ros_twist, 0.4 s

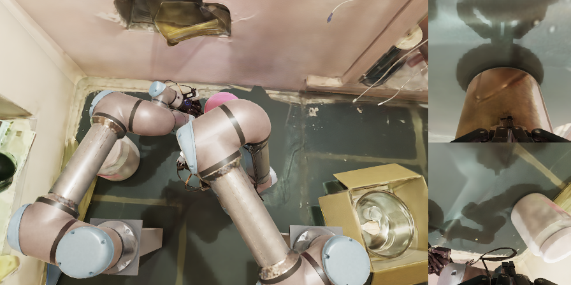R 337 140 411, 42 55 -72, -46 81 35, 1. L 620 80 134, -12 -68 -72, 98 -18 0, 2. Camera 77 1 1629, 26 1 -97, 3 -100 0

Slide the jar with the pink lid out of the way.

right_twist: {linear: {x: 0.000, y: 0.000, z: 0.000}, angular: {x: 0.00, y: 0.00, z: 0.00}}
right_gripper: {position: 0.002}
left_twist: {linear: {x: -0.002, y: -0.013, z: 0.008}, angular: {x: 0.00, y: 0.00, z: 0.00}}
left_gripper: {position: 0.002}
